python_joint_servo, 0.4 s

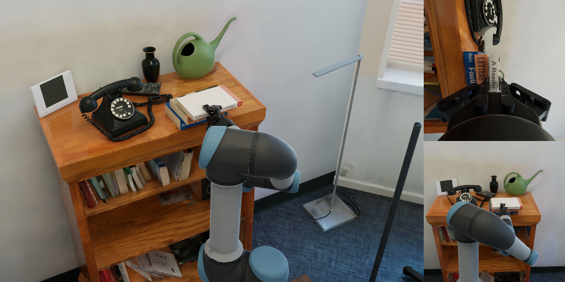R joints -220 -86 135 -230 -47 -89, 552 -72 406, 100 5 1, 0 -1 100, 20. Camera -824 603 1450, 71 -36 -61, -45 -89 0
arm.servo_j([-3.845, -1.492, 2.354, -4.006, -0.817, -1.557])
arm.gripper.move(0.020)

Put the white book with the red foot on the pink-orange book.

arm.servo_j([-3.813, -1.449, 2.321, -4.012, -0.849, -1.550])
arm.gripper.move(0.044)
